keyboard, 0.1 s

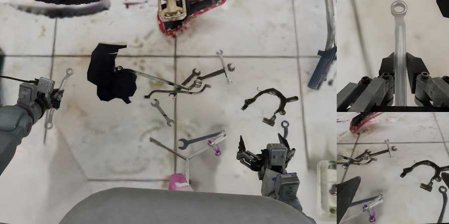R 246 963 190, -4 57 82, 100 -1 5, 101. L -367 1175 385, 17 80 57, 96 0 -29, 14. Camera 1196, 0 97 26, 100 0 0

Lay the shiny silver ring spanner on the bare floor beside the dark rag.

L> x14
